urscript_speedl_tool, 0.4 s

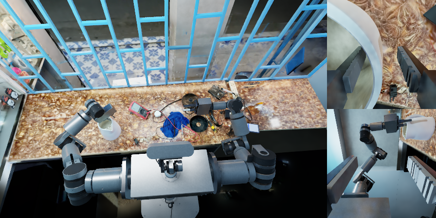R 114 995 534, -100 3 -6, 3 100 0, 49. L -408 1180 556, 14 98 13, 82 -19 54, 31. Camera 1332, -2 88 47, 100 2 0

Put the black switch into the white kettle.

speedl(in_tool([0.000, 0.000, 0.000, 0.00, 0.00, 0.00]), a=5) # right
rq_move(97) # right
speedl(in_tool([0.003, 0.016, -0.074, 0.00, 0.00, 0.00]), a=5) # left
rq_move(153) # left
